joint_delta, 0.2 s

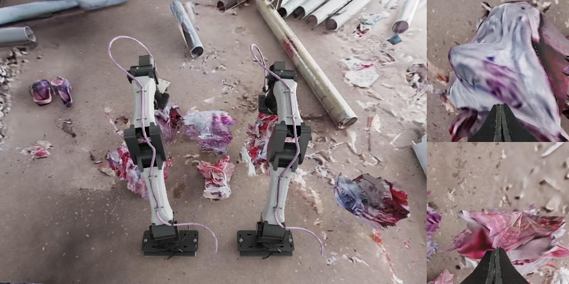R joints -5 128 128 -77 0 0, 481 -212 185, 23 -1 -97, -8 -100 -1, 0. L joints 9 130 135 -78 0 28, 494 247 211, 30 4 -95, -30 -94 -14, 0. Camera -144 19 915, 55 0 -84, 0 -100 0

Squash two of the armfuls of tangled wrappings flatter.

R502496421573503501500 L500519420565500397500
